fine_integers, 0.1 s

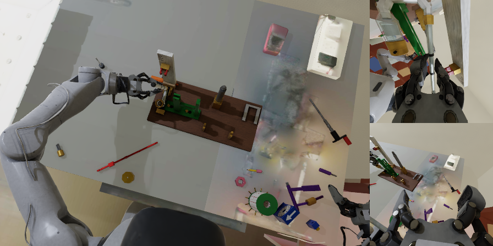R 353 -448 320, 89 37 -26, 38 -92 2, 121. L 531 177 168, 23 -96 -15, 92 16 35, 13. Camera 242 4 1031, 21 6 -98, 26 -97 0
35337,-44762,32023,-22844,-4755,-17539,12060,53097,17703,16782,13368,11744,-7099,1323

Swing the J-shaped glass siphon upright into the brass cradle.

35337,-44762,32023,-22844,-4755,-17539,12060,53527,17623,16599,13319,12136,-7403,0
